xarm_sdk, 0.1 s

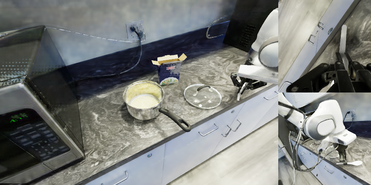R 542 -148 26, 3 -5 -100, 86 51 0, 10. Camera 326 453 483, 68 -29 -67, -46 -89 -8
arm.set_servo_cartesian([542.3, -148.0, 26.3, 179.8, 3.5, 120.7])
arm.set_gripper_position(94)

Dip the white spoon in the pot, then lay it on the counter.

arm.set_servo_cartesian([549.5, -115.8, 84.3, 180.0, 2.6, 117.8])
arm.set_gripper_position(0)
